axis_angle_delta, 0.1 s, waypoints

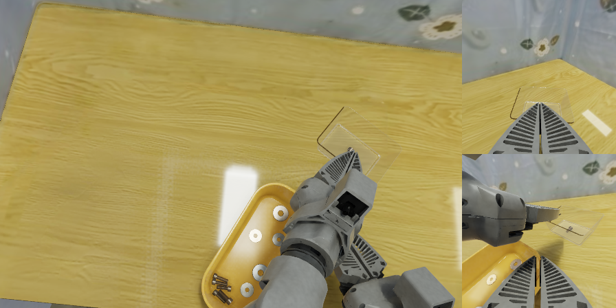R 376 -127 59, 81 22 -54, 11 -97 -23, 7. L 487 -163 94, 67 -55 -51, -63 -77 0, 0. Camera 341 87 655, 28 -7 -96, -5 -100 6

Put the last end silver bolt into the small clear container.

right position: 0.0 0.0 -0.1; rotation: -0.75 -0.43 -0.50 0.2; gripper: 0.2
left position: 1.5 -1.5 -0.2; rotation: 0.50 0.27 -0.82 1.9; gripper: 0.0
